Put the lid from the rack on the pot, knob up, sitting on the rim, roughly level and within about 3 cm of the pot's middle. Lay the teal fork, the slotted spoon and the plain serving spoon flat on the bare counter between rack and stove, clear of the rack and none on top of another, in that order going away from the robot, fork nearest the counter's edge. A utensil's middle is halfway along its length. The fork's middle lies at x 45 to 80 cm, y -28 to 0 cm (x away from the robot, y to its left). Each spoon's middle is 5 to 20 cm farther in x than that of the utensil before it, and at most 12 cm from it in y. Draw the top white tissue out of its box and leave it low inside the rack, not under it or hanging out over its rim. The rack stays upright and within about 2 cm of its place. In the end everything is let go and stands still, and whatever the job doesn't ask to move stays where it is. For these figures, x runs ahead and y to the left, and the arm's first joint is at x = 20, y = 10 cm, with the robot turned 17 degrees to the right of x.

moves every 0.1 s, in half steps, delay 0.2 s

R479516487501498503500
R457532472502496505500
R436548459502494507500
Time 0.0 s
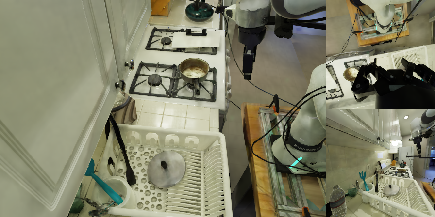C549 R571623394520598492467499406085e670554362

R447542463500496506500
R443544462500498506492
R440544460501498509492
R429550455501498511495
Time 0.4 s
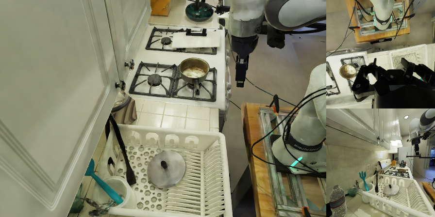C549 R564628390518598494471500404084e667552363

R448540461502500507500
R446542460500500506500
R440544458501498509500
R430550453501498511500
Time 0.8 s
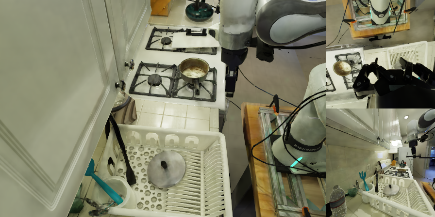C549 R556634385515599495473500404077e662550364

R447540463499498508500
R446542460500498506493
R440544460499498508493
R430550453501498511495
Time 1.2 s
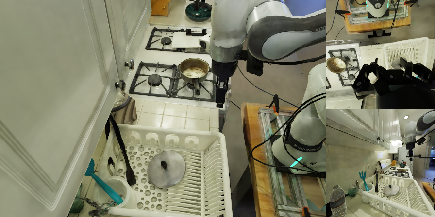C549 R548640380511599497476500403076e657548366

R446540460500500506500
R446542460500500506500
R440542458499500508500
R428546452501498511500
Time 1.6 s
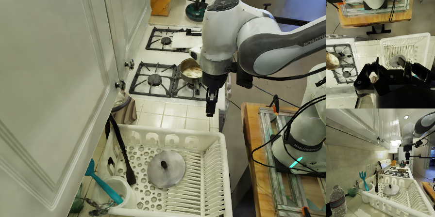C549 R540647375508600498478500402070e650546367

R443536462500500506500
R440538458500498506492
R434540458499498508492
R423544453499498508495
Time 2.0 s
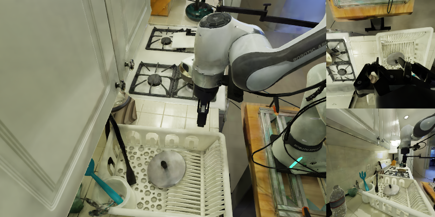C549 R533653370504600499480500402069e642544367

R439534462500498506500
R439540462500498506500
R434546465500498506500
R429552461502498507500
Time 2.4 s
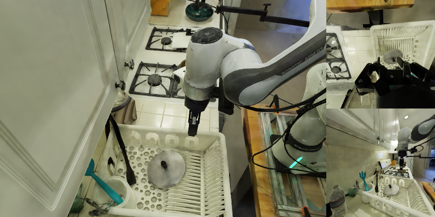C549 R525659364501600499483499401062e633544368

R427562460502498507493
R425570460502498505493
R430570463502498505495
R444554472
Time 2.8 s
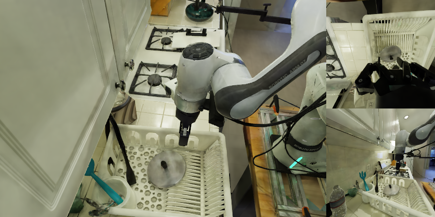C549 R518665360498600499484499401060e625544368

R451546477
R456536481501500504500
R460530482
R463528483
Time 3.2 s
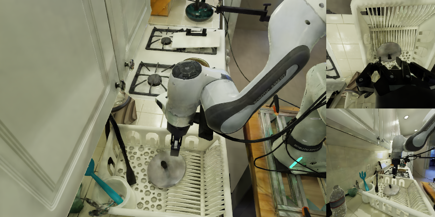C549 R511676355496600500486499401055e612546369

R469524485
R471520486
R473516487502500505500
R474514489
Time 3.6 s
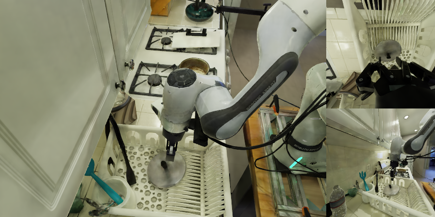C549 R507680353496600500486499401055e606548369

R477512488
R478512490
R482508492
R485504495
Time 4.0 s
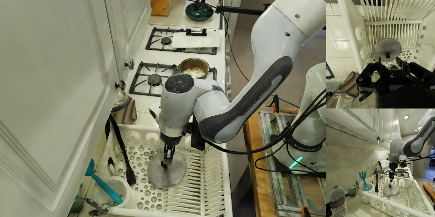C549 R505683352495600500487500401055e603549369

R487500495
R488498498
R488496498
R488498498
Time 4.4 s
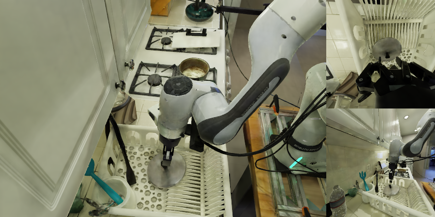C549 R504684351495600500487500401055e601549370

R491498497
R494500498
hold
hold
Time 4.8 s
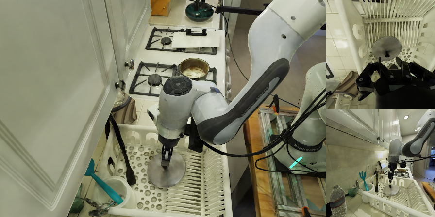C549 R503683351494600501487500401055e601549369

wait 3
R498522499
R498540499
R498552499
R498556499
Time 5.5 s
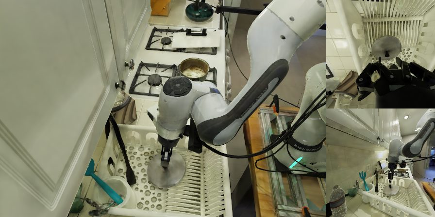C549 R503684351493600501487500401055e600550370

R499546502
R497536503
R496526505
R496522505
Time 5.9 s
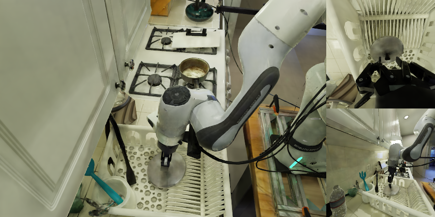C549 R503691350493600501487500401055e595552370

R496520505
R497520503
R497518503
R497516503
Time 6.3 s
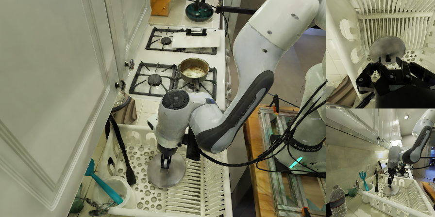C549 R502695350493600500487500401055e592554370

R497510503
R497506503
R498502506
R498500506
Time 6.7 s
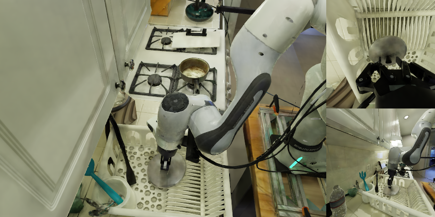C549 R502697350494600500487500401055e590554370

R498500506
R499500504
hold
hold
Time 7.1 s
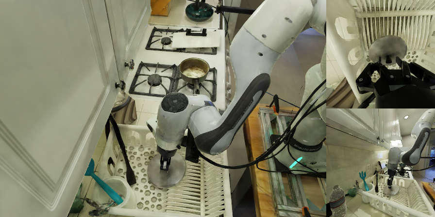C549 R502697350493600501487500401055e590555370

hold
R501500503500500500460
R502500501500500500460
R502500501500500500460
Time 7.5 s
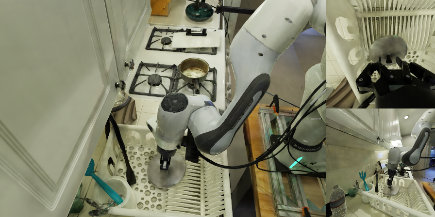C549 R502697351493600501487500401054e590555370

R500500500500500500460
R500500500500500500466
R502500501500500500474
R502500501500500500477
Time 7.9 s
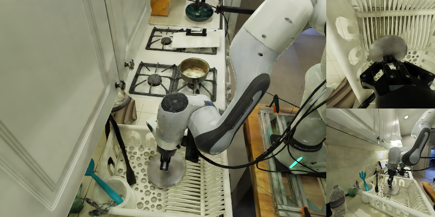C549 R502697351493600501486500401025e590555370

R502500501500500500477
R502500501500500500477
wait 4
R508462503500500506490
R512424502502500511490
R523386514502500518490
R538358524505502523490
R557348545504504525490
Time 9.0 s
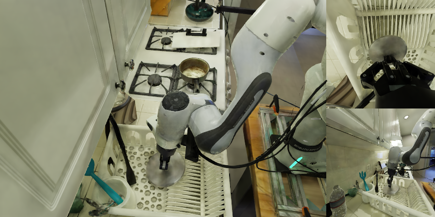C549 R501694351491600501487500401023e593553370

R570348560504506525490
R574368587503506522490
R574388606504504520490
R562424614502502513490
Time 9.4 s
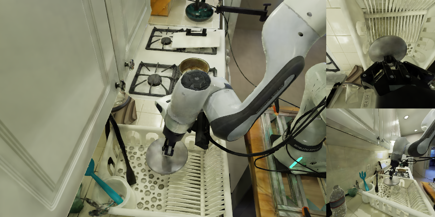C549 R504676355479598503484500401023e611546369

R552454613501502509490
R540474605
R529486601
R521492598499500502490
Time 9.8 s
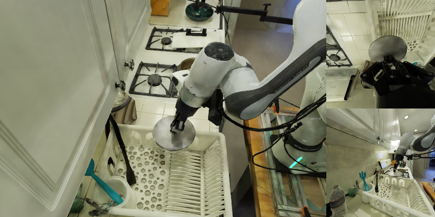C549 R510665371473596506480500402023e628544370

R519494599
R516492571
R514492570
R513492574499498502490
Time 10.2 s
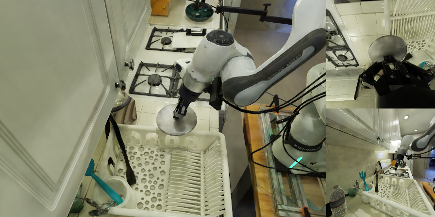C549 R513664386473596507478501402023e630544372

R515494587
R511494572
R510494575497498503490
R507494578497498503490
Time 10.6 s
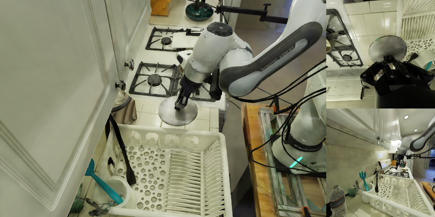C549 R515665397473596507477501403023e631544373

R505496590499500502490
R502496575
R499496578
R496498581
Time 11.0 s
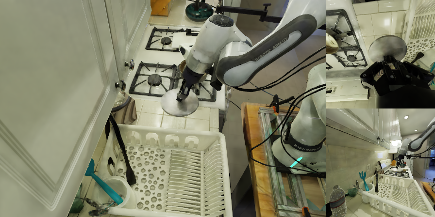C549 R517664408472596507476500403023e631544375

R497498594499498502490
R496498579
R497498583
R494498585500498500490
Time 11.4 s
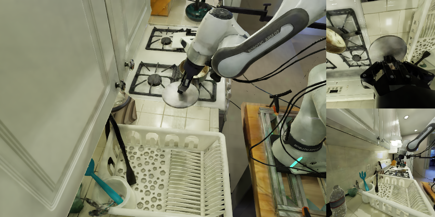C549 R519665419472596508475500403023e629544377

R494498591
R494498578500498500490
R495500570
R496498560498498499490
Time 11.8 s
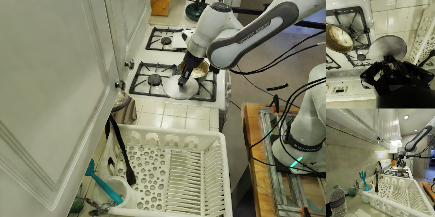C549 R519665431472596508473501404023e626544379

R496498554
R496496547
R497496541
R497496535
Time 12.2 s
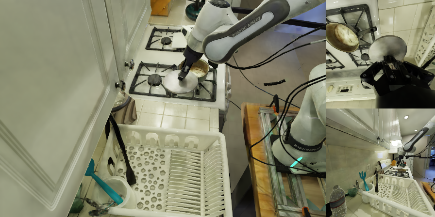C549 R520665438472596509472501404023e623545381

R497496528
R497496527
R498496525496496499490
R498496525
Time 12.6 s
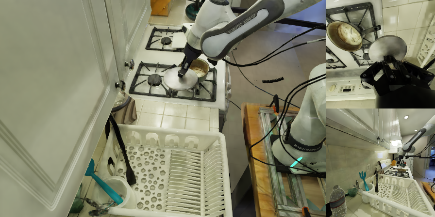C549 R520665444472595510472501404023e621545382

R498496518
R498494512
R497494508
R496494505
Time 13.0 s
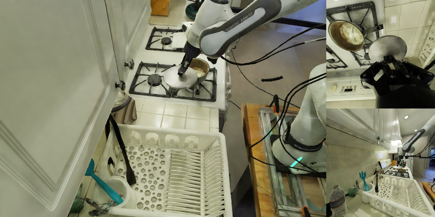C549 R520666447472595510471501404023e620545382

R499494504
R499494504
R499494504
R497496503
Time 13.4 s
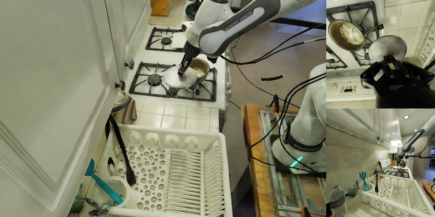C549 R520665447472596509472501404023e620545382

hold
R497502497
R499502496
hold
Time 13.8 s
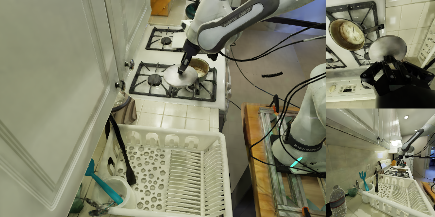C549 R520665448472596507473500404023e620545382

hold
hold
hold
R514506526502508501490
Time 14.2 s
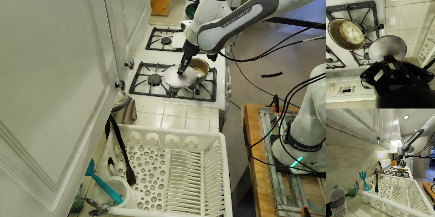C549 R520665447472596507474500403023e619545383

R527512551504512501490
R533514564503514503490
R539518579505516504490
R539520585507518504490
R534520581508516503490
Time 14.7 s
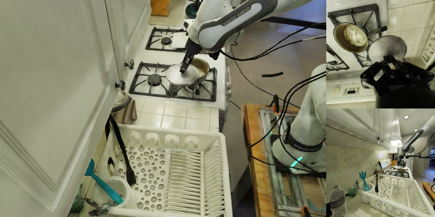C549 R523666453473596508469500405023e619546383

R533520583508516503490
R533520588509516503490
R529518582509514503490
R533520588509514503490
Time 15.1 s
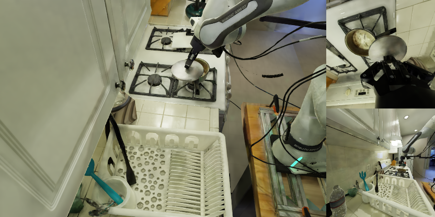C549 R529668462473596511462500408023e617546385

R535520590509516503490
R532518585509514503490
R535522588509514503490
R535526588510514501490
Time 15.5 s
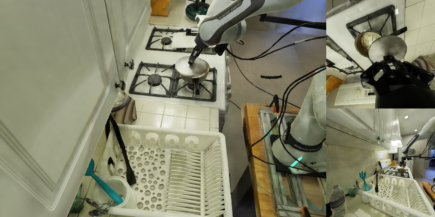C549 R535672474472595516454501411023e613548388

R528524577508512501490
R522534565509508499490
R514540551506504500490
R509542541506502500490
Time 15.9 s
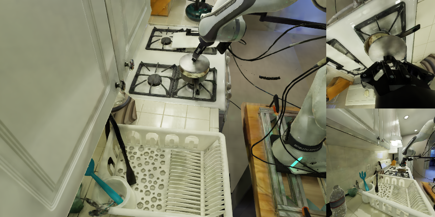C549 R541675485472594519448502415023e609550392

R505536534506502500490
R501532528507502498490
R499526521509500499490
R497522516509500499490
